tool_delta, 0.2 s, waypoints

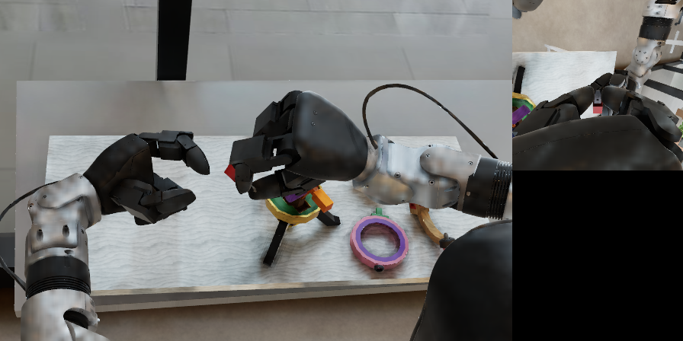R 64 545 414, -63 77 -10, -75 -64 -17, 6, tips -17 93 120, -15 107 112, -53 60 56. L 14 571 431, 87 -29 -39, 38 -8 92, 28, tips 2 64 128, 2 99 131, 42 40 58. Camera 780, 11 78 62, 99 -14 0

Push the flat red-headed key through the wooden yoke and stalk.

R499507499498517513494t500500500i500500500m500500500 L497499499499500501505t500501500i500499500
